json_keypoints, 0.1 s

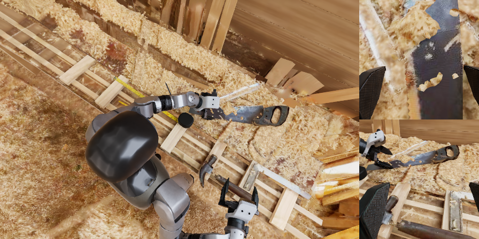R 163 -282 208, 89 36 -29, 36 -93 -4, 82. L 387 -44 24, 45 -54 -71, -84 -53 -13, 81. Camera 41 -133 952, 22 18 -96, 63 -77 0
{"right": {"points": [57.1, -324.9, 243.7, 145.0, -234.4, 210.6, 182.0, -329.6, 206.3]}, "left": {"points": [332.5, 21.0, 109.2, 344.4, -70.8, 17.5, 429.3, -17.0, 30.8]}}

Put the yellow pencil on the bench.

{"right": {"points": [57.1, -324.8, 243.7, 145.0, -234.3, 210.7, 182.0, -329.5, 206.4]}, "left": {"points": [330.6, 15.8, 140.0, 340.3, -76.2, 48.1, 427.5, -25.2, 63.1]}}
